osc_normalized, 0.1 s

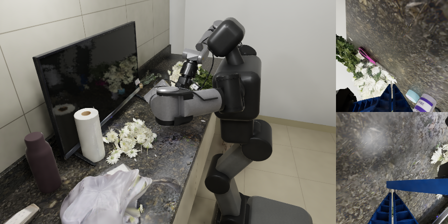R 308 -29 97, 19 54 -82, 13 81 57, 2. L 296 -13 88, -9 -77 -63, 63 44 -64, 2. Camera -63 1102 720, 30 -81 -50, -94 -34 0

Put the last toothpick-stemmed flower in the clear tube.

[-0.002, 0.002, 0.000, 0.000, 0.000, 0.000, 0.67, 0.001, -0.002, 0.002, -0.001, -0.003, -0.004, 1.00]
